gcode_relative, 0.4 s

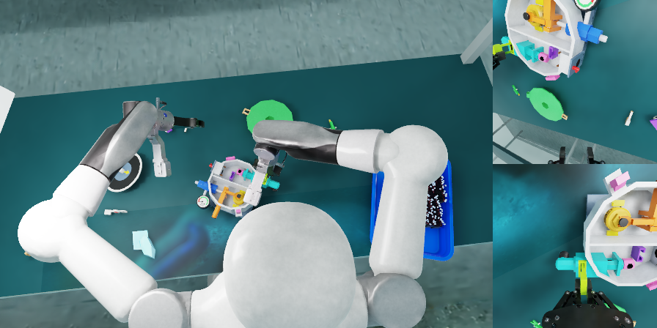R 400 -34 141, 0 0 -100, 45 89 0, 9. L 555 177 217, 29 -50 -82, 23 87 -44, 34. Camera 8 51 1260, 36 -2 -93, -9 -100 -1

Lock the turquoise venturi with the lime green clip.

T1 G91 G1 X-0.5 Y0.2 Z-8.1 A0.0 B0.0 C0.0 S0.0
T2 G91 G1 X0.0 Y0.0 Z0.0 A0.0 B0.0 C0.0 S35.1
